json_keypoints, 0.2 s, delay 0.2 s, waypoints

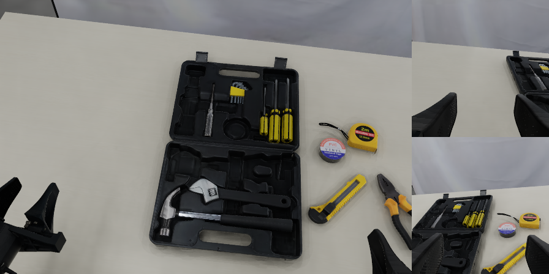R 188 -227 216, 93 29 -20, 25 -94 -23, 70. L 182 285 195, 97 -5 -23, -3 -100 9, 52. Camera -7 -2 715, 52 9 -85, 17 -99 0
{"right": {"points": [75.8, -262.1, 240.5, 176.8, -184.4, 226.4, 199.1, -269.6, 205.9]}, "left": {"points": [65.6, 291.1, 223.0, 180.9, 248.9, 198.2, 183.3, 320.5, 192.0]}}

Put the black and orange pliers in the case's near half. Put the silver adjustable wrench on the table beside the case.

{"right": {"points": [108.8, -248.5, 275.7, 194.4, -166.0, 227.5, 223.0, -251.1, 217.3]}, "left": {"points": [104.1, 287.9, 286.4, 206.8, 250.6, 227.8, 212.8, 312.4, 232.2]}}
